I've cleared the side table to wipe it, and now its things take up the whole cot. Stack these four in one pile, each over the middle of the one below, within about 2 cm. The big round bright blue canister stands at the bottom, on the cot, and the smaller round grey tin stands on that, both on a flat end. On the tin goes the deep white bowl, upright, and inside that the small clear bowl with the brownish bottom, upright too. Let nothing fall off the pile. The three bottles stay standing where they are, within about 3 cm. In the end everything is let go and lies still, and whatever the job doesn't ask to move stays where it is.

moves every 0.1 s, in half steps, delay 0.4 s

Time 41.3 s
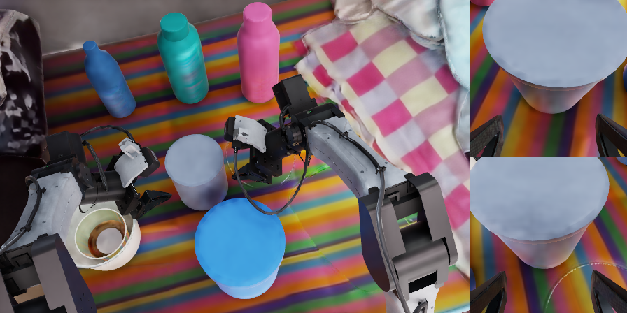C561 R485694351425566500504505600070 L446693340565566538550501414076

hold
R483504496 L516506503
R464512491 L532512506
R456512487 L541516503
R459514487494502498500 L543520492491496498500
R468512494494504498500 L539520488490494497500
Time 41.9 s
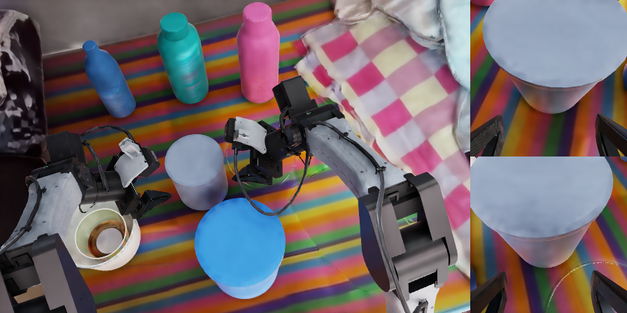C561 R485694351425566500504505600070 L446693341565566538550501413076

R470512496494504498500 L536514488491494498500
R471510488493500499500 L526508488493496499500
R473510483492496501500 L517504486494496498500
R473494483493494502500 L517490486
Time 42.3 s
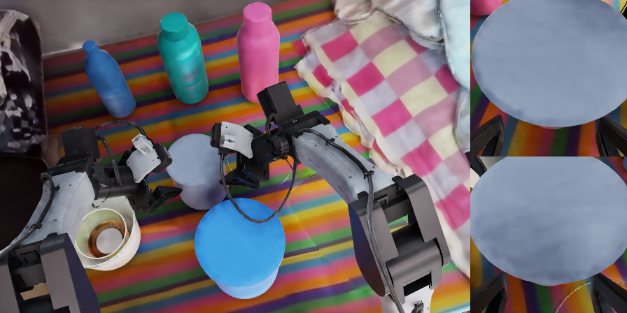C561 R478695350424565501503502600070 L452694344565565539549504413076

R474478481493494502500 L518476484
R473458483495494503500 L517454486
R472436487498494506500 L516434490
R475408492502494507500 L518406497508504496500
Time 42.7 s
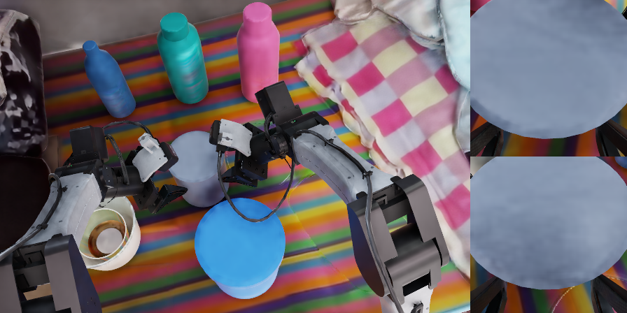C561 R478695351425566504507502600070 L454695344564566539551502414076

R477384496505494509500 L520382501512506495500
R478360495508494509500 L523364501515506494500
R482344490511494512500 L524360496515506494500
R484334484513494513500 L527358489515506494500
